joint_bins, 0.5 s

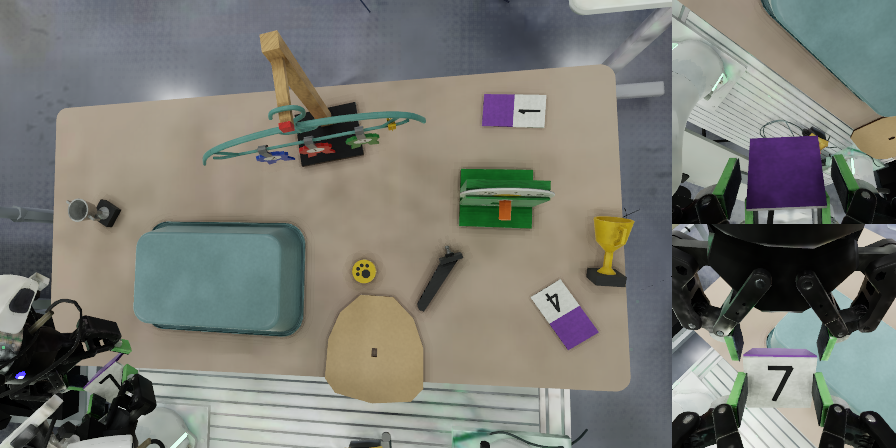R joints 43 -1 28 -116 -31 152 55, 255 238 276, 45 52 -73, 66 -74 -12, 61. L joints -41 -35 21 -131 -6 85 -65, 280 262 262, -35 -17 -92, 66 -74 -11, 80. Camera 467 -210 860, 5 19 -98, 1 -98 -19

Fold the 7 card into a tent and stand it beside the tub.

128 128 128 128 128 128 128 60 128 129 128 129 129 127 128 118
